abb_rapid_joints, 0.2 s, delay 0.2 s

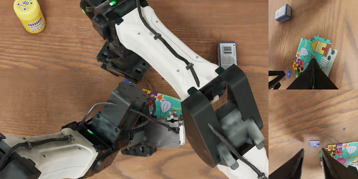R joints 40 152 140 -77 0 65, 391 80 34, 1 2 -100, -42 -91 -2, 36. L joints -36 97 33 14 7 54, 286 14 29, 44 -48 -76, -88 -7 -47, 0. Camera 5 1 850, 39 7 -92, 6 -100 -5
T_ROB_R: MoveAbsJ [40.0,151.8,139.6,-76.5,0.0,65.1], vmax, fine, tool0;
T_ROB_R: g_MoveTo 36.4;
T_ROB_L: MoveAbsJ [-36.1,97.1,33.1,14.1,7.0,54.0], vmax, fine, tool0;
T_ROB_L: g_MoveTo 0.0;

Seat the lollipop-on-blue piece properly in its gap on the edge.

T_ROB_R: MoveAbsJ [40.0,151.7,139.2,-75.8,0.1,65.0], vmax, fine, tool0;
T_ROB_R: g_MoveTo 37.0;
T_ROB_L: MoveAbsJ [-36.2,96.7,33.0,14.3,6.9,53.8], vmax, fine, tool0;
